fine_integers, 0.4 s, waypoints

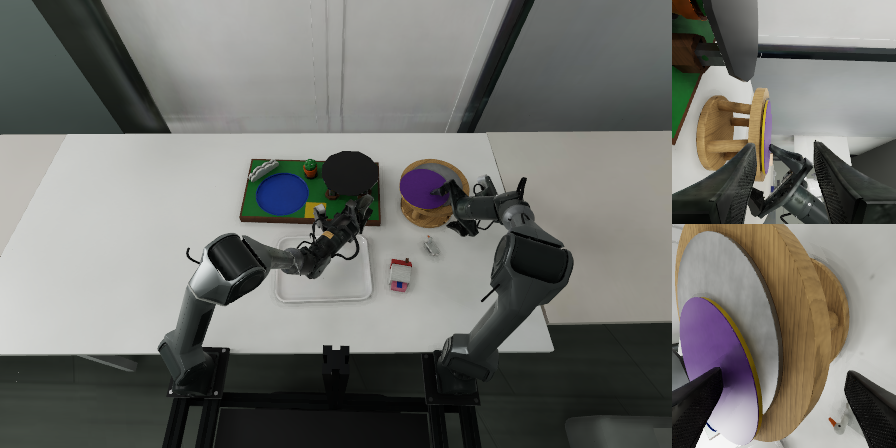R 405 -323 96, 51 38 -77, -59 -49 -64, 100. L 379 -104 148, 76 -66 -1, 3 2 100, 47. Camera -137 -21 907, 52 0 -86, 0 -100 0
40526,-32317,9640,-22550,10726,-4175,9980,37902,-10393,14820,14616,6959,6408,4692

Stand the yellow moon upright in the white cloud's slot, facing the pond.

38396,-30078,9645,-22947,10168,-3490,9980,37341,-13552,13493,14939,6243,5851,4794
